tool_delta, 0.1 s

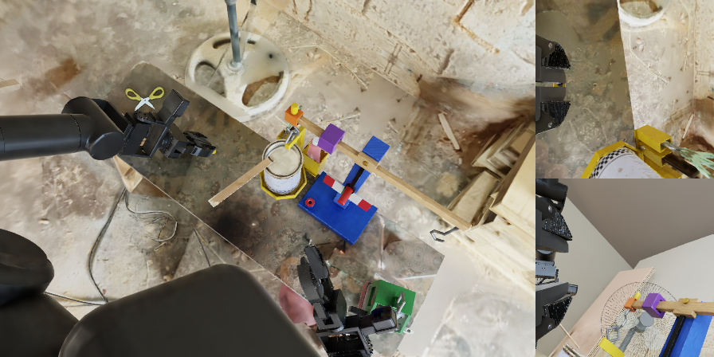R 82 749 111, -41 -52 75, 29 71 65, 35. L -169 890 441, 55 79 28, 61 -15 -78, 4. Camera 995, 0 93 36, 100 0 0

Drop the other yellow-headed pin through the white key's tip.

R500500500500500500501 L500525491492508495496
